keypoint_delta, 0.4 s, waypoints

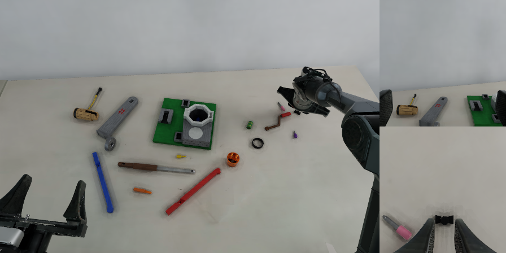R 374 666 536, 31 86 39, 79 -1 -62, 21. L -253 446 172, 10 -5 99, 99 3 -10, 100. Camera 714, 0 83 56, 100 0 0

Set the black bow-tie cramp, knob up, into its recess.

R507526507496499503503499497 L500500500
